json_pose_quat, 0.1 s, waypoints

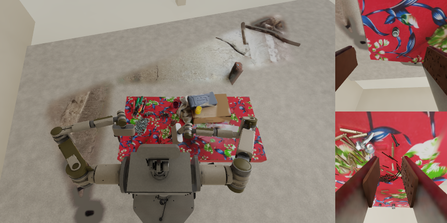R 334 -51 45, -3 42 -91, -100 -9 -1, 26. L 301 289 121, -27 7 -96, 2 -100 -8, 84. Camera -117 -29 1349, 48 0 -88, 1 -100 1
{"right": {"position": [0.334, -0.051, 0.045], "rotation": [0.146, -0.721, 0.659, 0.155], "gripper": 0.026}, "left": {"position": [0.301, 0.289, 0.121], "rotation": [0.037, -0.990, -0.017, 0.137], "gripper": 0.084}}

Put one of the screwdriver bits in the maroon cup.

{"right": {"position": [0.330, -0.044, 0.028], "rotation": [0.147, -0.723, 0.657, 0.156], "gripper": 0.012}, "left": {"rotation": [0.038, -0.990, -0.016, 0.138]}}
